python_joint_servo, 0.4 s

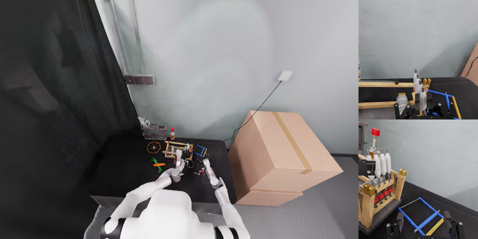R joints 11 33 -27 -80 16 -6 -2, 587 -223 86, 94 31 -12, 33 -90 30, 71. L joints -39 5 68 -63 -52 -14 32, 607 -84 127, 95 -31 -10, -28 -93 25, 13. Camera -54 -29 1213, 69 3 -73, 7 -100 3
right.servo_j([0.192, 0.583, -0.477, -1.403, 0.285, -0.113, -0.036])
right.gripper.move(0.071)
left.servo_j([-0.684, 0.090, 1.192, -1.105, -0.904, -0.252, 0.564])
left.gripper.move(0.013)

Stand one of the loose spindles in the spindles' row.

left.servo_j([-0.683, 0.091, 1.197, -1.105, -0.908, -0.253, 0.566])
left.gripper.move(0.028)
